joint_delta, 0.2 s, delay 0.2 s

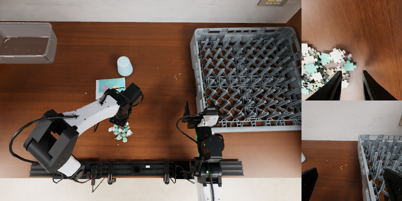R joints -1 1 1 -5 -4 1, 246 -240 176, 99 5 -9, 5 -100 -2, 94. L joints -40 102 59 -50 -3 -110, 224 74 25, -1 6 -100, 94 -34 -3, 30. Camera 32 -45 885, 30 -1 -95, 0 -100 1

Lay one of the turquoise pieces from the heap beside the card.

L501505480522503501498
